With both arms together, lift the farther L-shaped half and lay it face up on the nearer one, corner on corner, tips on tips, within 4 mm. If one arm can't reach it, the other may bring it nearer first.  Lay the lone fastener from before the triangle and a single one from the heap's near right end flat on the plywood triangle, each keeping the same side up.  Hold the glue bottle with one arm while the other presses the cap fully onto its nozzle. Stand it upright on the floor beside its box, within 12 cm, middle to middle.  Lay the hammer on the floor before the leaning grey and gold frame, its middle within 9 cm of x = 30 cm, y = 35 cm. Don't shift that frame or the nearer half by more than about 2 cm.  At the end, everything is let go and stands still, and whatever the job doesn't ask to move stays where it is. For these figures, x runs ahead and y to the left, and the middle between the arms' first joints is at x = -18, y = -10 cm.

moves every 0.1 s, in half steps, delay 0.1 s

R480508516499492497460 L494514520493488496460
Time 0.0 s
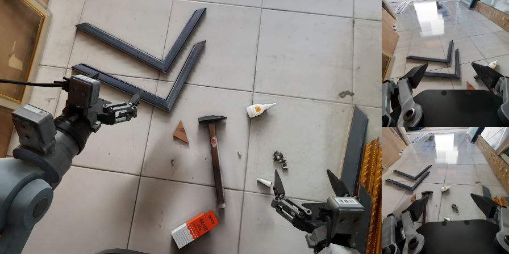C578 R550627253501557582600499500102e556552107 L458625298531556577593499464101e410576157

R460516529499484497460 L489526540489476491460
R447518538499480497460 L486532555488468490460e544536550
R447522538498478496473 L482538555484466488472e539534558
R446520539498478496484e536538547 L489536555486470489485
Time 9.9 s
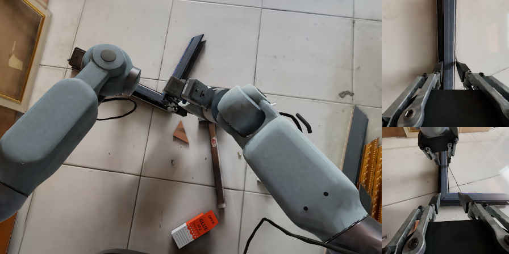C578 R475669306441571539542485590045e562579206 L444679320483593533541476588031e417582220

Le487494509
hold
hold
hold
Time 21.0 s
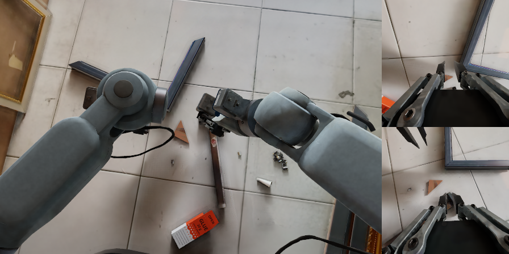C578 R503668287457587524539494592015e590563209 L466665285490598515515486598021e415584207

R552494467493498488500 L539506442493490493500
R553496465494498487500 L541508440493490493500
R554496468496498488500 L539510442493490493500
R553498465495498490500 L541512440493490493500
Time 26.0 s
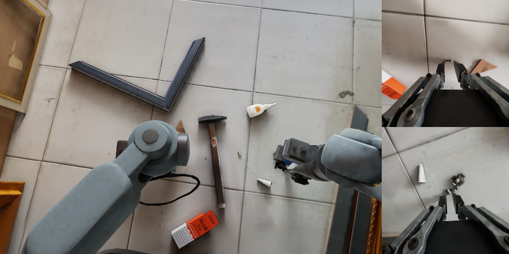C578 R565685253500600500533500594015e608539213 L481682259501600502504498600021e424587192

R502506501e495494516 L500506496
R500500500 L500500500
R500500500
R500490500
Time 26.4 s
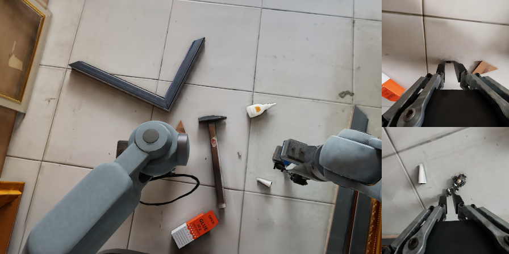C578 R564685252500600500533500594015e608539214 L481683259501600502504498600021e424587192

R500490500
R502494501
hold
hold
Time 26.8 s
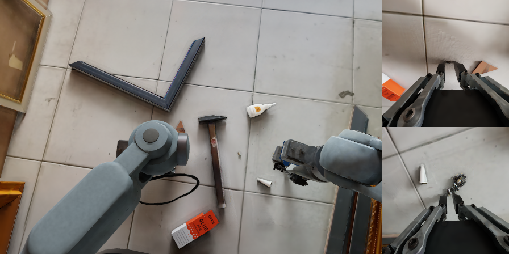C578 R564684252500600500533500594015e608538214 L481683259501600502504498600021e424587192

R503496502 L499500497
R506494506 L499500494
R505498503 L499500494
R502502501 L500500496
R501504498e496492514 L499502497
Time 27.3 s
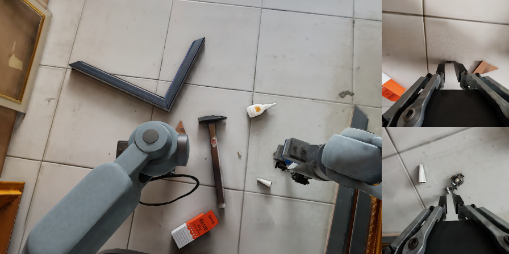C578 R565683253500600501533499594015e608538215 L481683259501600502504498600021e424587192

R500506500e495490518 L499504497
R502504504 L499504497
R502504504 L499504497
R499504502 L499504497
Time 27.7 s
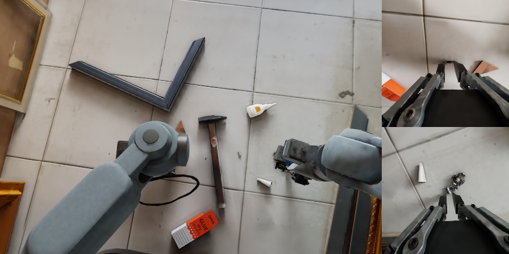C578 R565684252500600500533500594015e608537217 L481683259501600502504498600021e424587192

L499504497e492498505
Re497494508 L499504497e492498505
Re497494508 L499504497
L499504497
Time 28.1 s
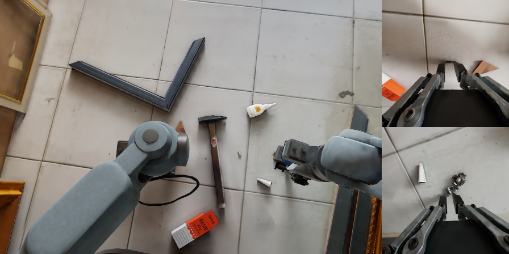C578 R565685252500600500533500594015e607537217 L481683259501600502504498600020e423587193

L499504497
L499504497
L498504496
L498504496
L499504497
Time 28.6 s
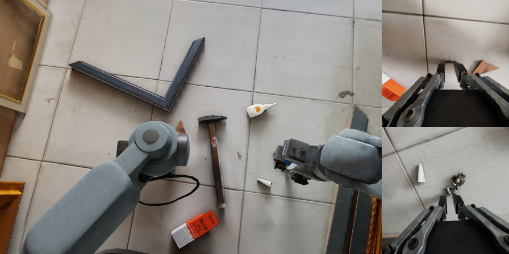C578 R565685253500600500533500594015e607536218 L481683259501600502504498600020e423587193

L499504497
R500502500 L498504496
L498504496
R500502500 L499504497
R501504498e495490516 L498504496
R501504498e494488520 L498504496
R500500500 L499504497
L499504497
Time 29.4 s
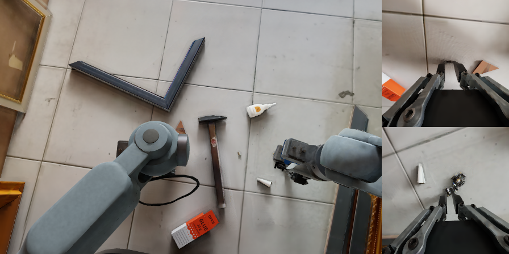C578 R565685253500600500534500594015e606535220 L481683259501600502504498600020e423587193

R500498500 L498504496
L498504496
R500500500 L498504496
R501502498 L498504496
L498504496
L498504496
R501502498500500500493 L499504497500500500488
R501502498500500500493 L499504497500500500488
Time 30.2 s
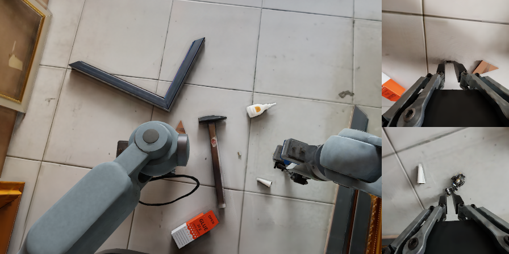C578 R565685253500600501533499594012e606535220 L481683259501600503504497600017e423587193

L499504494499500502492
L499504494
L499502494
L498502496
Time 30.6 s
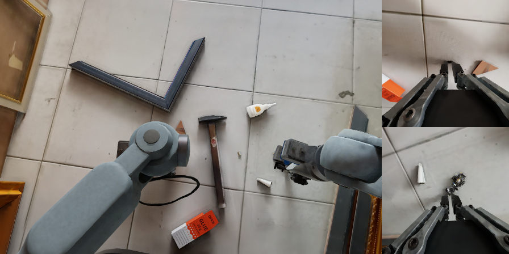C578 R565685253500600501533499594008e607534220 L481683259500600503505497600010e424587194

R500482500 L501488506
R503464499 L503472518
R509452501e518454505 L509466549
R513450499e518448505 L515468566
R510468499 L515476566
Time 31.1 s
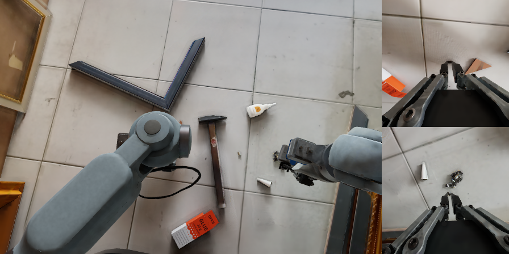C578 R567677252500600501533499594008e609530220 L483678264500600501505499600010e425587198

R501488498 L514484564
R497498498 L509490541
Re493486519 L508494536
Re489482524 L510496537
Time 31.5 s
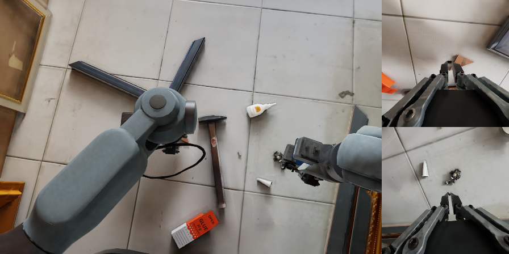C578 R567676252500600501534500594008e610527220 L484677272500600501505499600010e427587205

R501498503 L510494544e503494540
L507496530e494494532
L500500526
Re489484524 L503504521
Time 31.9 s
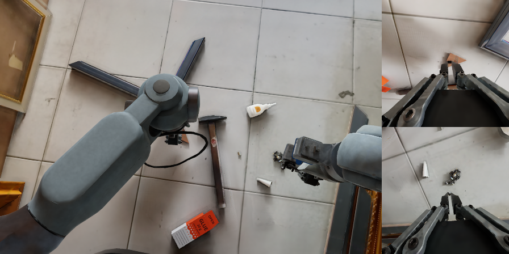C578 R567676252500600500533500594008e609525223 L485677278500600501504499600010e429586211

Re487482527 L505502522
R502498504 L508502521
L507500523
L506500520e495494523
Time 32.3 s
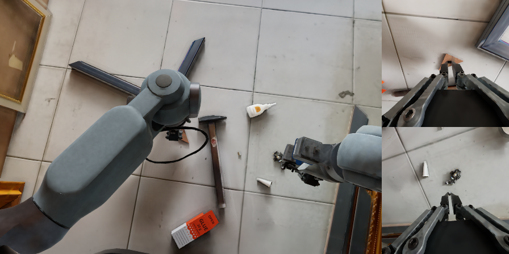C578 R567676252500600501533499594008e608523226 L486678281500600501505499600010e430586214

Re487484525 L506500520e492494523
Re488486523 L499500516
R502498504 L499498509
L501496506
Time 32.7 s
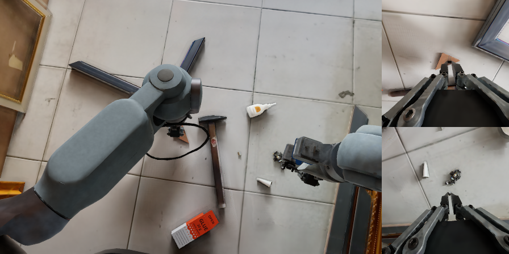C578 R567676252500600501533499594008e607522228 L487679283500600501505499600010e430585216

L501496506
L503496507
L503496507
L501496506
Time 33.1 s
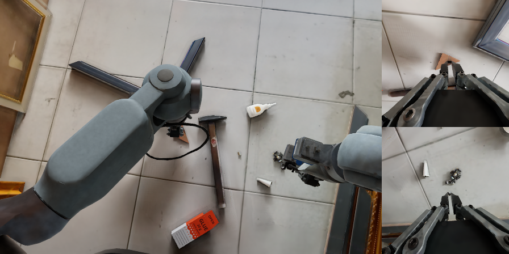C578 R567676252500600500533500594008e606521228 L486679283500600501505499600010e430585217

L502498504
hold
hold
hold
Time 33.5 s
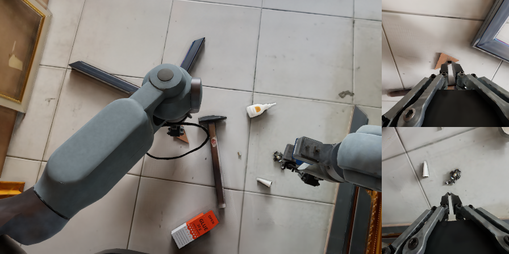C578 R567676252500600501533499594008e606521228 L487678283500600502505498600010e430585217

hold
L500506500
L500512500
L501516498
L499510497
L499508497
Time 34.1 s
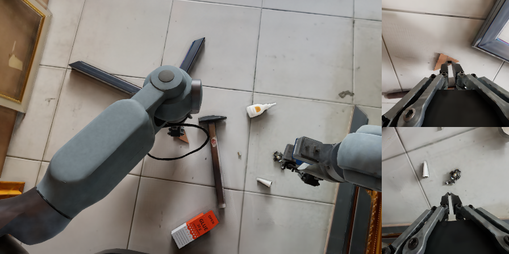C578 R567676252500600501533499594008e606521228 L487680283500600502504498600010e430585217

L500512500
L501510498498500499508e493498507
L499504497500500500508e491498506
L494500501502500501506
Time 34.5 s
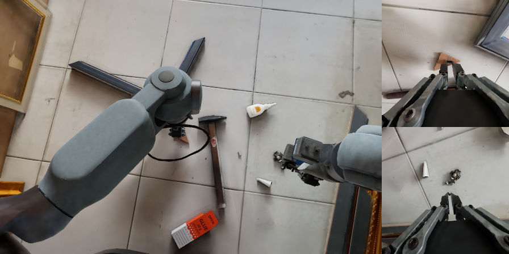C578 R567676252500600501533499594008e606521228 L487682283501600502504498600014e430585217

hold
hold
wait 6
L500488500
L500474500
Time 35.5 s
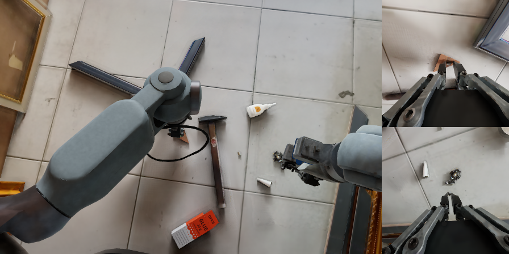C578 R567676252500600501533499594008e606521228 L487681283501600502504498600017e429585217

L506468502503512499500
L513466501504522500500
L518472502506532502500
L521476504507536500500
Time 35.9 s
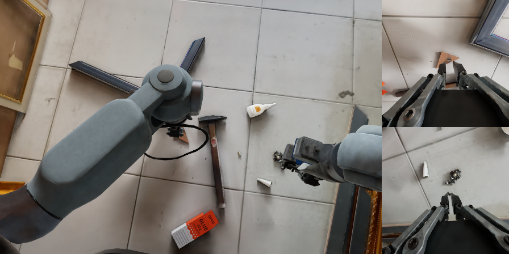C578 R567676252500600501533499594008e606521228 L489675283501600504518496598017e426584219

L521482501507538500521
L521484501509538501521e474488526
L522486502509538501515e472484532
L521486504509538501500
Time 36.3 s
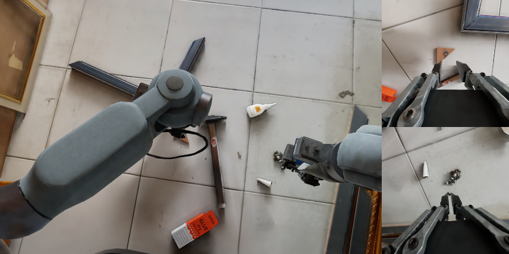C578 R567676252500600501533499594008e606521228 L492672283503600509544491590037e422582222

L523488501507538500500
L523488501507538500500
L524490503507536500500
L524490503509536501500e486482534
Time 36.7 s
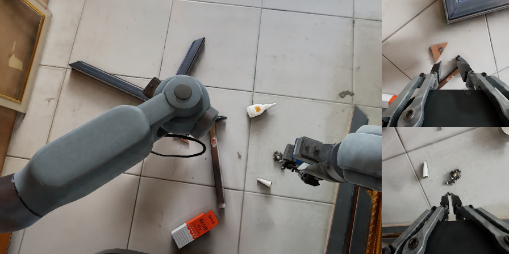C578 R567676252500600501533499594008e606521228 L497670283506599512566487574038e419580226

L522492502509538501500e485480535
L522492502509538501500
L525492502507536500500
L525494502507538500500
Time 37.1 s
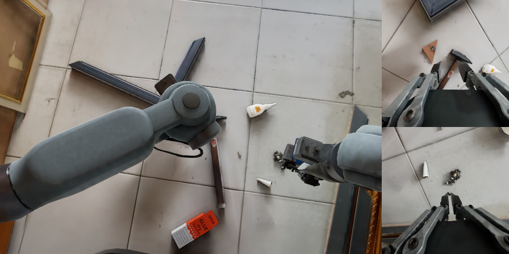C578 R567676252500600501533499594008e606521228 L502669282510598516583483553038e417577231

L521496504509538501500
L522498502509536501500
L523498501506536502500
L519500503506532502500
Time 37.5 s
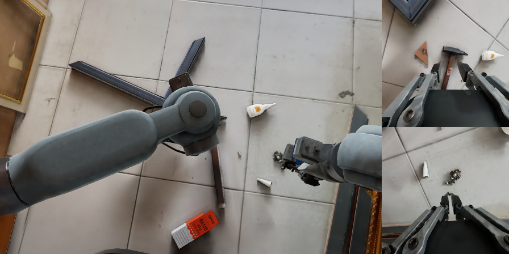C578 R567676252500600501533499594008e606521228 L507668282515597517594481527038e417575235

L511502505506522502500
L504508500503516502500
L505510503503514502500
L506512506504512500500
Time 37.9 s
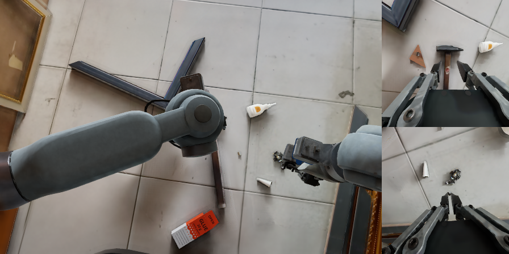C578 R567676252500600501533499594008e606521228 L509669282517597518597480515038e417574237

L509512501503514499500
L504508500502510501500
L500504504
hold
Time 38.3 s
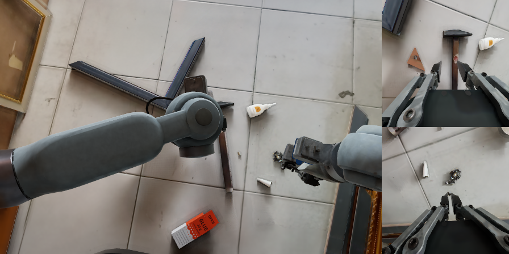C578 R567676252500600501533499594008e606521228 L510671283519597518598480508038e417574238

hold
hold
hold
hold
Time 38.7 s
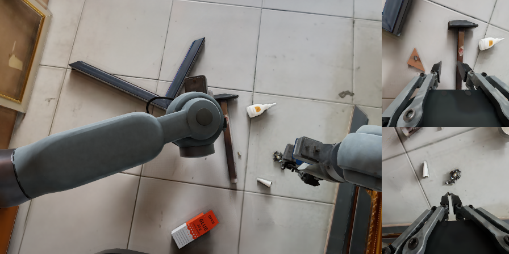C578 R567676252500600501533499594008e606521228 L510671283518597518598480507038e418574238

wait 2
L511498519
L523498538
L530498553
L528502556500496500500
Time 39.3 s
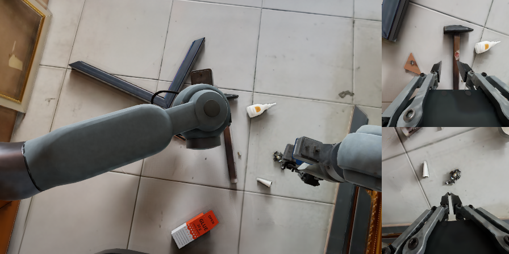C578 R567676252500600501533499594008e606521228 L515671289519597518598480506038e423573241

L527508555
L525516554
L514534542
L503550528
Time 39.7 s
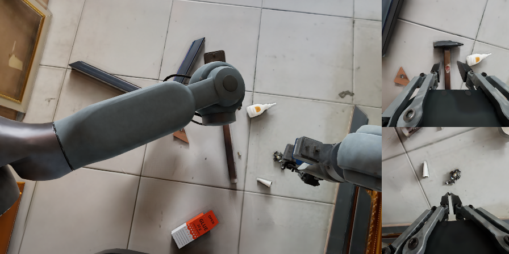C578 R567676252500600501533499594008e606521228 L521673299520596519597479507038e433572244

L494550510
L492540502
L493522500499498502462
L494508498499498502462
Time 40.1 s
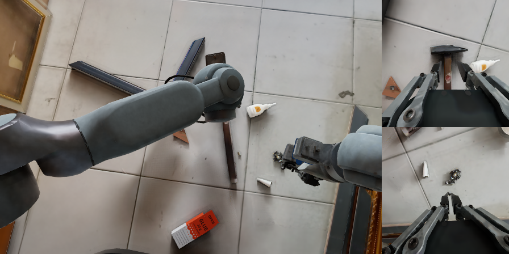C578 R567676252500600501533499594008e606521228 L521681300518597519598480508026e438572245

L498502499499498502474
L501500498500500500482
L501500498500500500482
L499500497500500500482
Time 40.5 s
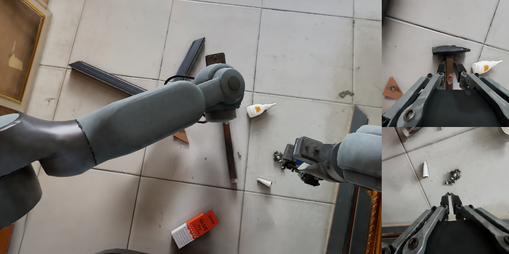C578 R567676252500600501533499594008e606521228 L521681300518597519598480508019e438571245

L498486499
L500470500
L505456503
L509448504
L510446506
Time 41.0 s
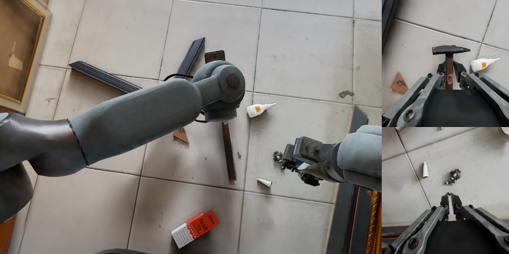C578 R567676252500600501533499594008e606521228 L519676299517597518598482508019e435571245

L510446506e480486516
L508464505e488488516
L505484508
L502496501
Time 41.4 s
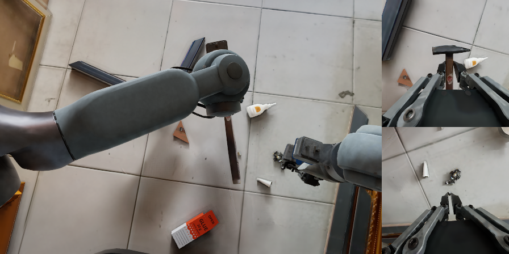C578 R567676252500600501533499594008e606521228 L520669300517597518598481509019e432570247

L501496503
L502496504
L503496502
L503496502
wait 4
R477500507499496502500 L475500505500494500490
R453498515499490502500 L449500510500488500490
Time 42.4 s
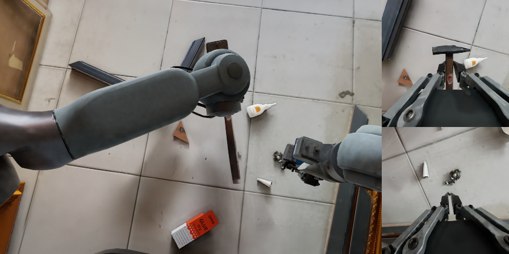C578 R566676252500600500532500595008e605522229 L520668300518597519598480509019e430569247

R438496522502488501500 L429502511500484500490
R439496525502488501500 L432500509500486500490
R438496522501488503500e458498544 L438498508498486499490
R438498522502486501500e454496546 L437498509498486499490
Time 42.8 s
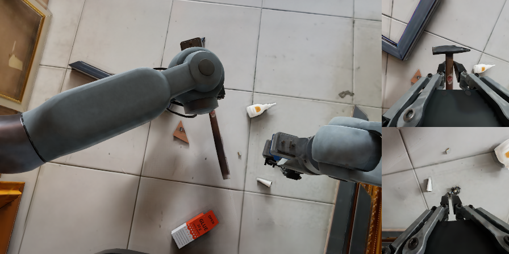C578 R552675256498600500524500597008e599523236 L505668303515597520596481520019e421569245

R443498525503486499500 L434500510500486500490
R443498523502488501500 L434500510500486500490
R442498524502488501500 L435498508500486500490
R440498523500486500500e445496541 L433498512500484500490e460504474
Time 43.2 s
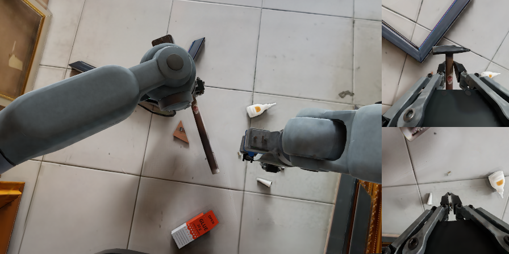C578 R539675261497600502514499599008e589523243 L492668305513597522594481530019e412569242

R438498522499486502500e440494542 L434500510500484500490e462504471
R442498527502488501500 L432500509500486500490
R446500525503488499500 L431500511500486500490
R441500522502488501500 L433500512501484498490
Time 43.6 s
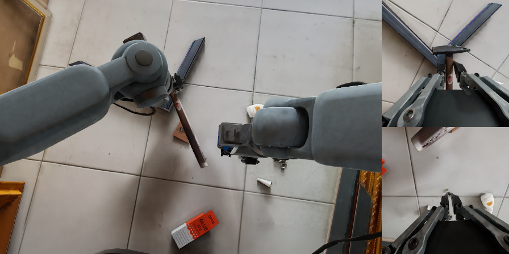C578 R526674266496600502505498600008e579523250 L478668307510597523590481539019e404568238

R438502522501488503500 L434500510501484498490
R440502523502488501500 L432500509500486500490
R437502524502488501500 L433498512500486500490
R438502522500488500500 L433498512500486500490e473498476
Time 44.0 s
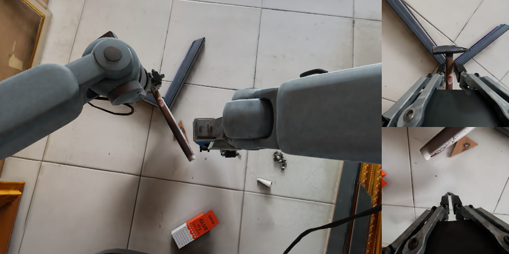C578 R515674269494600502496498600008e570525253 L467668309509597524586480548019e398567235

R441504526502488501500 L431500511500486500490e474500474
R439506525502486501500 L432502509500486500490
R440508523501488503500 L431500511500484500490
R439510525501488503500e463530498 L430500512500484500490
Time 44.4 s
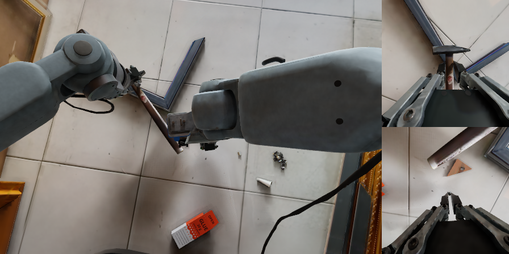C578 R500675274493600502485497599008e558528256 L452667311506597525579480557019e391565231

R449520524500492500500e466544490 L429500514500486500490
R448528519 L428502513500484500490
R473520513 L426502512500484500490
R494508506 L427502510499484502490
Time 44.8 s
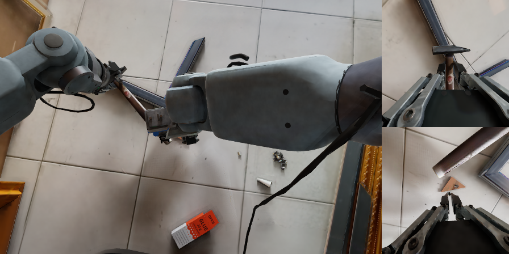C578 R490679277492600501481497598008e552534255 L439667314504597526573480565019e387563229

R506502506 L424502511499484502490e486498481
Re514514493 L426502512500484500490e487500480
Re516516489 L423504510501484503490
R502502497 L423504510501486503490
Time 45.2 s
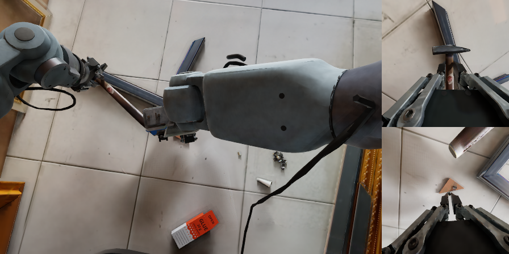C578 R491679278492600501482497598008e552536254 L426667316500597526566480573019e383562226

L427504510500486500490
L423506510500484500490
L424506511500484500490
L424508511499484502490
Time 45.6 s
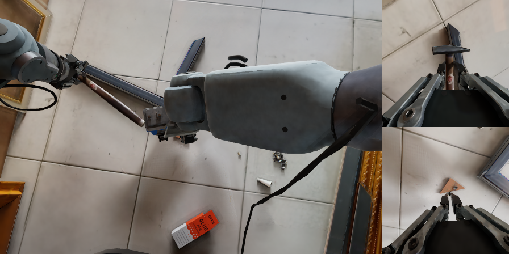C578 R491679278492600501482497598008e553537254 L414667318499597526559480578019e381560225

Re513514491 L424510511499484502490
Re513514491 L424510511500484500490
R498500496 L423514512500484500490e505506496
L431518511501486503490e510510499
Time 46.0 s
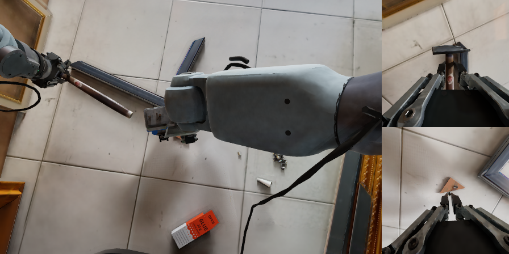C578 R491679277492600501482498598008e555539253 L399670321496597525549480585019e380560225

L457518504499490502490
L472524499499492502490
L478526505500492500490
Re510512492 L477528502500492500490
